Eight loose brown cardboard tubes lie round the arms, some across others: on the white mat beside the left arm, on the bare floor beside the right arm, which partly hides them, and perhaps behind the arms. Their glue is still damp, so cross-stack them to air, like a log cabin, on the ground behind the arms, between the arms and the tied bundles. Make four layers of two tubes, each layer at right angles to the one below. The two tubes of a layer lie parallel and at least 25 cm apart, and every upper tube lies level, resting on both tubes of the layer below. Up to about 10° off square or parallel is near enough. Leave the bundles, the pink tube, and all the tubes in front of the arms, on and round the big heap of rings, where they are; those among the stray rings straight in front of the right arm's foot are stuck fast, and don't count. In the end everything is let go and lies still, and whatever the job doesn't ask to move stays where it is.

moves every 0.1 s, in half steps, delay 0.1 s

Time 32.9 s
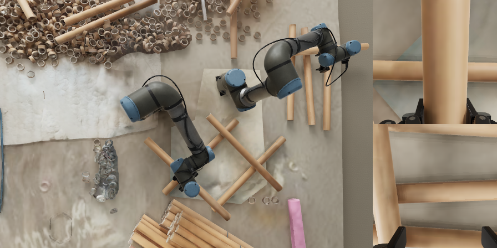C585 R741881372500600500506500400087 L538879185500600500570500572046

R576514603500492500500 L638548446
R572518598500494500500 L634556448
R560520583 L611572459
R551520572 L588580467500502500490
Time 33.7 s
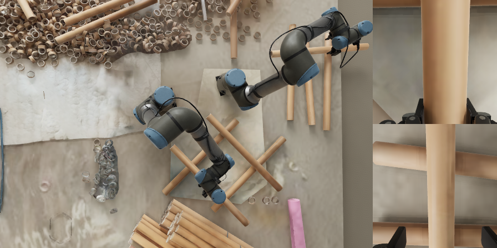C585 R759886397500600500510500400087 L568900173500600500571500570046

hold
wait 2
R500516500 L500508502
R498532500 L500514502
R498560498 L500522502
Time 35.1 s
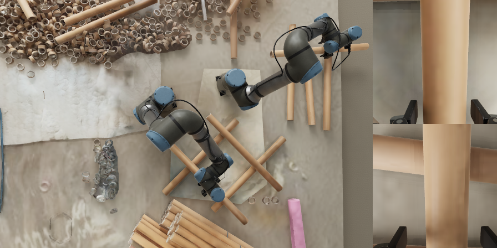C585 R759905397500600500510500400068 L568906173500600500571500570074

R500504498500500500460
R500502500500500500460
R500502500500500500460
R500502500500500500460
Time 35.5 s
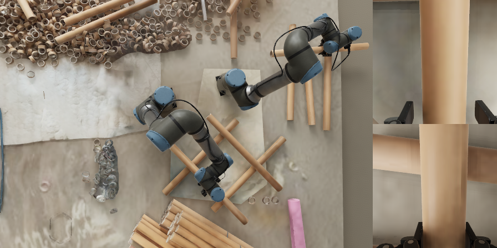C585 R759905397500600500510500400046 L568906173500600500571500570074

R500502500500500500460
R500480500 L500490500500500500514
R500458498 L500480500500500500514
R492418483 L500458498500500500513
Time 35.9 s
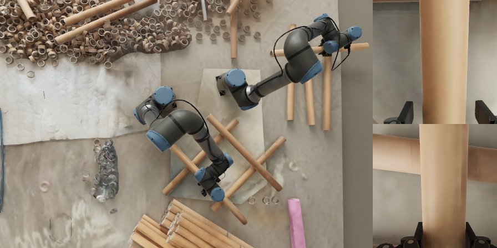C585 R759903397499600500510500400046 L568905174500600501571500570087

R485392468 L502442498
R463390428500498500490 L500420498
R448406398500496500490 L498410498
R434434368500494500490 L488398499
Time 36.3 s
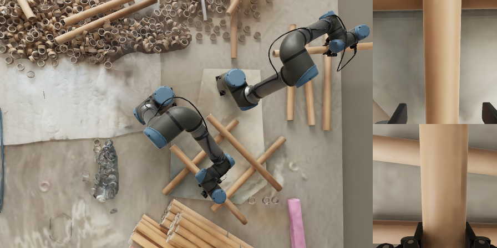C585 R753885386499600500511500401046 L568892174499600501571500570087

R432446364500492498490 L480396500
R428464360500490498490 L463396504500504500500
R426470359500488500490 L455400505500506500500
R427478357500486500490 L439410508498508500500
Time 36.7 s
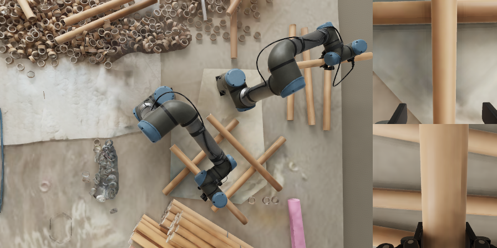C585 R741878361500600500517500401046 L562875175499600501572500569087

R427482357500486500490 L431416509498508498500
R427488355500484498490 L418428511498510498500
R427490355500484500490 L414438515500510500500
R427492355500482500490 L408448516500510500500
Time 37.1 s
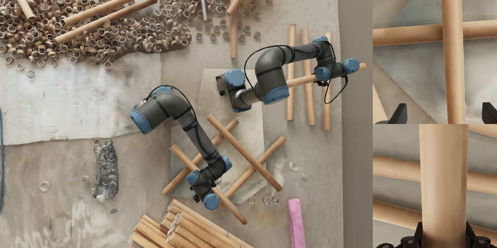C585 R728875336500600500526500404046 L549861177500600500576500565087

R427494357500482500490 L404456518500512500500
R425498357500482498490 L399464520500514500500
R425498357500482500490 L399468522500514500500
R423498357500480500490 L397478521500514500500
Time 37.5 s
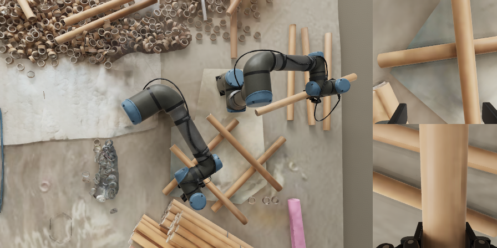C585 R714875310500600501537501407046 L531854180500600500581500559087

R422498359500480500490 L395482521500514500500
R420498359500480498490 L395486523500514500500
R422498359500482500490 L395488523500514500500
R420498359500482500490 L393492525500514500500
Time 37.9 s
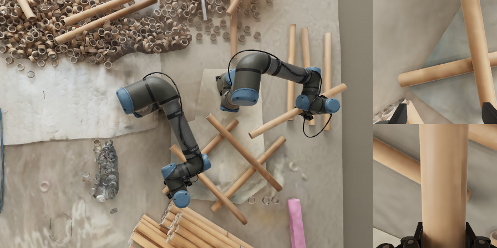C585 R700875285500600501548501412046 L512851184500600500586500551087

R420500361500482500490 L395496523500514500500
R418500361498482498490 L395498525500514500500
R420500361498484500490 L395498523500514500500
R416500362498486500490 L395498525500514500500
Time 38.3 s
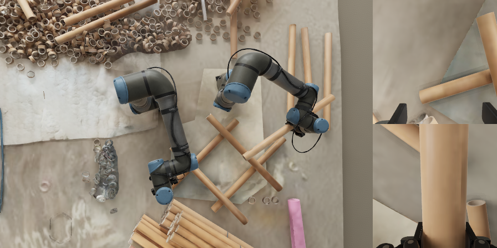C585 R684875257500600500558501419046 L491851189499600500591500542087

R416502362500486500490 L395500525500514500500
R414504362500486500490 L395500525500512500500
R416504362500486500490 L395500523500512500500
R414506364500488500490 L395500523500510500500
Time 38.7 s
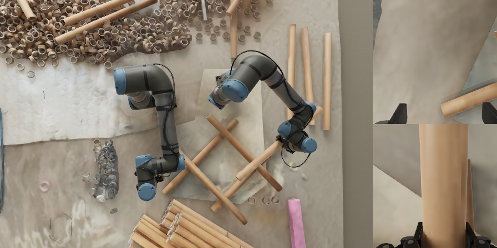C585 R671876235499600501564501424046 L475851193499600500593500536087

R410506366500490500490 L395502525500510498500
R409510368500492500490 L395504525500508498500
R407512368498494500490 L395504523498508500500
R407518370498494500490 L406506518
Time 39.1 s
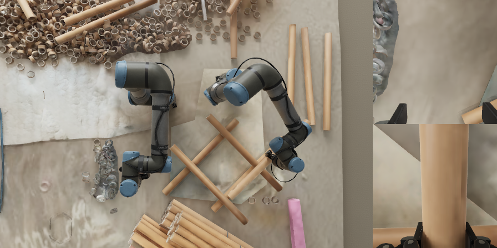C585 R653878209500600501569501428046 L453851198500600500595500530087

R405522371 L412506517498504500500
R415530386 L428510513
R426536402 L439506510
R450540436 L457504506
